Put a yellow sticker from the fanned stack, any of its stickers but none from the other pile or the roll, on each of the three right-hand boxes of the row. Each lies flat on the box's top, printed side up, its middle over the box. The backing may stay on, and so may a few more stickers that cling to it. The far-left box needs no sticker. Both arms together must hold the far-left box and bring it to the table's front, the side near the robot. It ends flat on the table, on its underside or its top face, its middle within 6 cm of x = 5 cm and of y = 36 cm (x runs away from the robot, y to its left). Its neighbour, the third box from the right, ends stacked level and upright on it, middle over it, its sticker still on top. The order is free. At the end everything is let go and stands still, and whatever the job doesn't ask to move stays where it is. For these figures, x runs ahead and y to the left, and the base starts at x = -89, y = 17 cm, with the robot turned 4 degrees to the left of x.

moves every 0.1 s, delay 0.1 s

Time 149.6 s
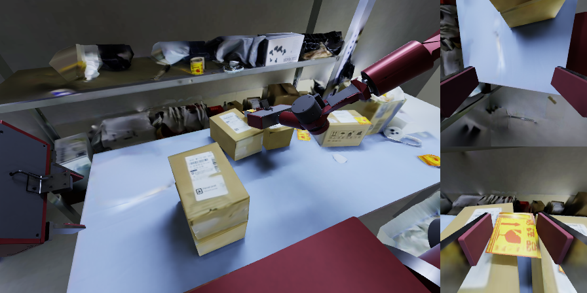C542 R528604418452536580586503551053e611515354 L431581298512592537536531412092e393467213 E478542

R487501495499497499500
R488500496499496499500
R490500497499497499500
R491500497499498499500
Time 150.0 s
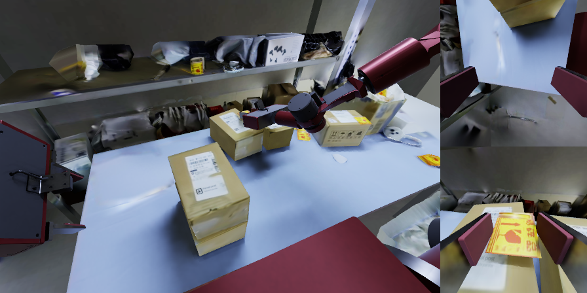C542 R523604416448538577583503555053e609514353 L431581298512592537536531412092e393467213 E478542

R494501498
R495501498500498500500
R494501497500498499500
R494501497499498499500
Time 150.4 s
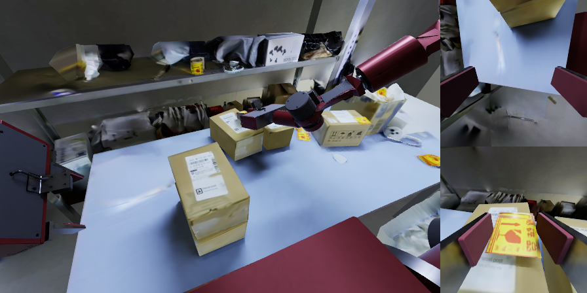C542 R520604415447539575582502557053e607513353 L431581298512592537536531412092e393467213 E478542

R493500497
R494500498500498499500
R495501498
R496501498
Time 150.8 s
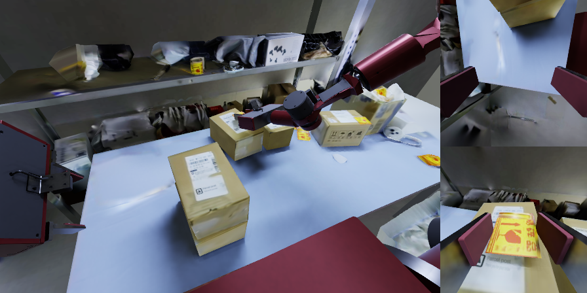C542 R518605414445540573580502560053e606512353 L431581298512592537536531412092e393467213 E478542

R496501498499499500500
R496500498
R497500499500499499500
R497501499
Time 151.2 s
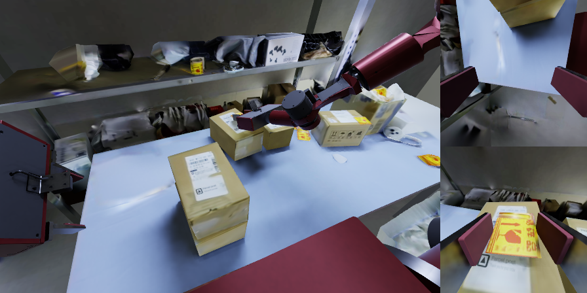C542 R516605413444541572580502561053e605512353 L431581298512592537536531412092e393467213 E478542

R497500499
R498500499500499500500
R498501498
R497501499
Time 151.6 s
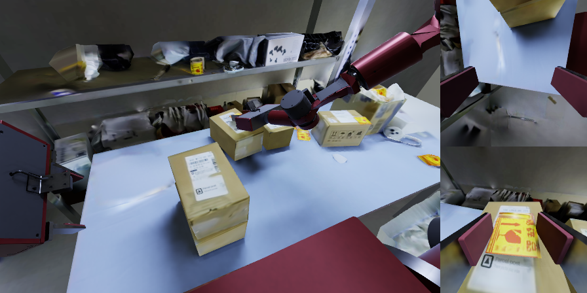C542 R515605412444541572579501561053e604511353 L431581298512592537536531412092e393467213 E478542

R497500499499499500500
R497500498
R498501499500499499500
R498501499
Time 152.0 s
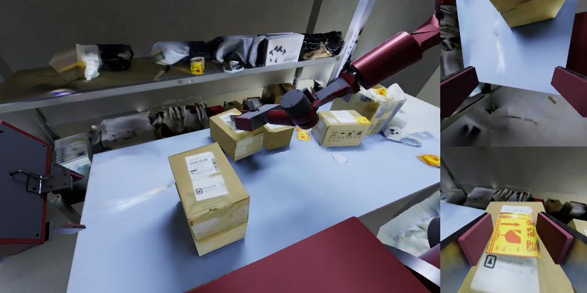C542 R514605412443542571578502562053e603511353 L431581298512592537536531412092e393467213 E478542

R497500499
R497500499
hold
hold
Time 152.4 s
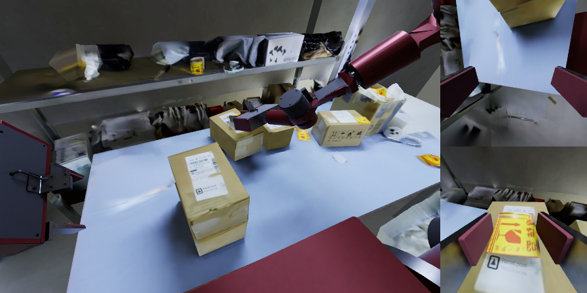C542 R513605411443542570578501563053e602511353 L431581298512592537536531412092e393467213 E478542

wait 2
R500504500
R500508500
R500508500
R500505500
